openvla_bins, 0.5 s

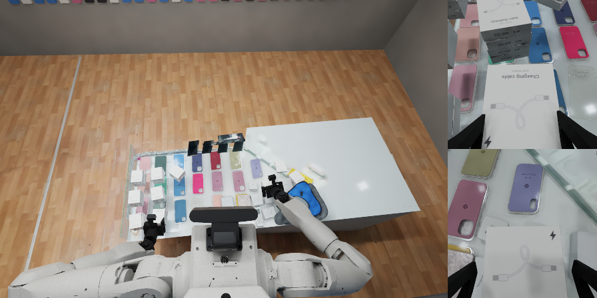R 286 235 1460, -18 -20 96, 96 -23 13, 89. L -372 399 1295, -1 -39 92, 100 -1 1, 62. Camera 1411, 0 -48 -88

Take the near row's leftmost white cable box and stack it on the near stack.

128 127 128 128 128 128 239 129 129 128 127 128 128 254
